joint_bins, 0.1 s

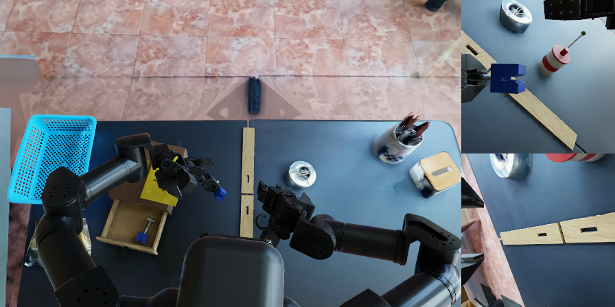R joints -57 -56 100 -130 74 16 59, 407 -101 176, 67 20 -71, 4 95 31, 49. L joints -61 43 -96 -74 11 -37 -44, 409 69 132, -16 -74 -66, -68 57 -47, 6. Camera 40 -1 1257, 40 2 -92, 8 -100 1

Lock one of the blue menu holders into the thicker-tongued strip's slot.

128 128 128 128 128 128 128 116 132 121 130 136 134 129 130 0
